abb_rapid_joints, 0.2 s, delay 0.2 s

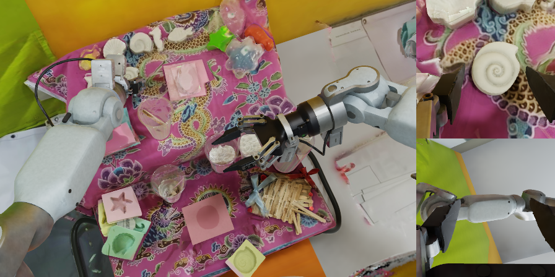R joints -12 28 -42 93 -110 1 57, 403 -53 313, 0 99 -17, -94 6 34, 70. L joints -5 -68 56 -54 -82 24 -12, 762 66 127, 65 -27 -71, -39 -92 0, 61. Camera 136 75 1062, 38 -14 -91, -35 -94 0
T_ROB_R: MoveAbsJ [-12.4,27.8,-41.7,93.4,-109.8,1.4,56.8], vmax, fine, tool0;
T_ROB_R: g_MoveTo 70.1;
T_ROB_L: MoveAbsJ [-5.1,-68.2,55.7,-53.6,-81.7,24.2,-11.8], vmax, fine, tool0;
T_ROB_L: g_MoveTo 61.2;

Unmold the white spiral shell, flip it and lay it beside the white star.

T_ROB_R: g_MoveTo 70.4;
T_ROB_L: MoveAbsJ [-7.0,-64.3,54.2,-61.3,-84.0,27.6,-15.8], vmax, fine, tool0;
T_ROB_L: g_MoveTo 61.9;
